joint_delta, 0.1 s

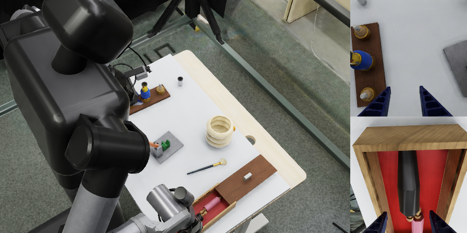R joints 31 -22 6 -122 -17 58 92, 180 -285 64, 28 2 -96, -7 100 0, 48. L joints -10 57 -56 -139 -2 76 25, 265 180 164, 54 -7 -84, -20 -98 -4, 36. Camera -134 -641 1369, 32 47 -83, 83 -56 0

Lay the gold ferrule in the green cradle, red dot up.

R500500500500500500500499 L596400500618249495333501
